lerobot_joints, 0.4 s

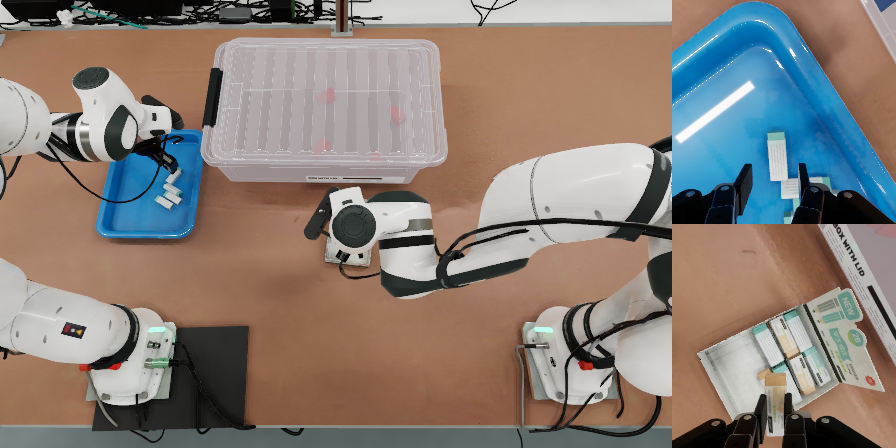R joints 57 16 13 -127 -32 141 37, 229 -18 108, 28 -5 -96, 82 -52 26, 18. L joints -15 7 10 -147 -3 154 33, 448 496 66, -1 -2 -100, -57 -82 2, 42. Camera -82 21 1040, 35 1 -94, 0 -100 -1
{"right_j1.pos": 56.9, "right_j2.pos": 15.8, "right_j3.pos": 12.9, "right_j4.pos": -126.8, "right_j5.pos": -31.7, "right_j6.pos": 141.4, "right_j7.pos": 36.6, "right_grip.pos": 20, "left_j1.pos": -15.2, "left_j2.pos": 7.0, "left_j3.pos": 9.6, "left_j4.pos": -147.0, "left_j5.pos": -3.4, "left_j6.pos": 154.0, "left_j7.pos": 33.3, "left_grip.pos": 47}

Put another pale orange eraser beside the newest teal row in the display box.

{"right_j1.pos": 62.0, "right_j2.pos": 23.8, "right_j3.pos": 11.4, "right_j4.pos": -119.7, "right_j5.pos": -42.7, "right_j6.pos": 138.1, "right_j7.pos": 37.2, "right_grip.pos": 0, "left_j1.pos": -15.2, "left_j2.pos": 7.0, "left_j3.pos": 9.6, "left_j4.pos": -147.0, "left_j5.pos": -3.4, "left_j6.pos": 154.0, "left_j7.pos": 33.3, "left_grip.pos": 47}
